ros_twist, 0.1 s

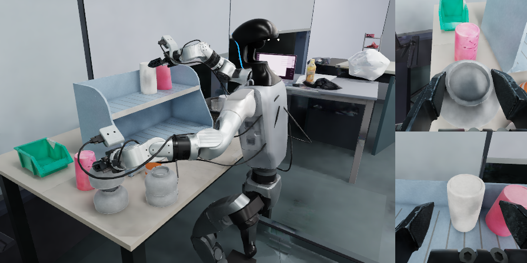R 455 -26 336, 95 2 -30, 3 -100 0, 83. L 269 442 136, 89 -18 -43, -19 -98 1, 56. Camera -343 922 528, 49 -78 -37, -85 -53 0

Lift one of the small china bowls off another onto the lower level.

right_twist: {linear: {x: 0.000, y: 0.000, z: 0.000}, angular: {x: 0.00, y: 0.00, z: 0.00}}
right_gripper: {position: 0.084}
left_twist: {linear: {x: -0.002, y: -0.078, z: 0.027}, angular: {x: 0.00, y: 0.00, z: 0.00}}
left_gripper: {position: 0.038}
